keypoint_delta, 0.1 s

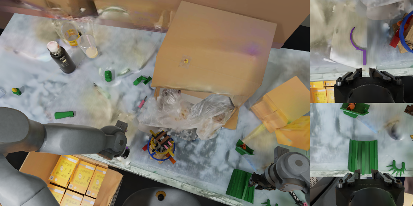R 396 1039 20, -6 99 -16, 95 0 -31, 28. L -148 1083 156, -1 100 0, 94 0 -35, 18. Camera 1158, 0 94 34, 100 0 0

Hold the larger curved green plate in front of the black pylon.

R500500500495500502504500499 L500500500496500502504500498
